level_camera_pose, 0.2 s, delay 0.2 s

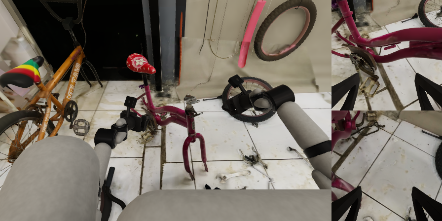R 267 516 517, -32 75 59, 85 -4 52, 65. L -128 568 501, 42 49 76, 90 -11 -43, 71. Base. Camera 923, -2 73 69, 100 3 0
R567629379468575559585496552065 L468642375542549576590489457071 B500500500

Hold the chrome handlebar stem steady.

R556614378448575541568507573051 L478633372565533568575480438060
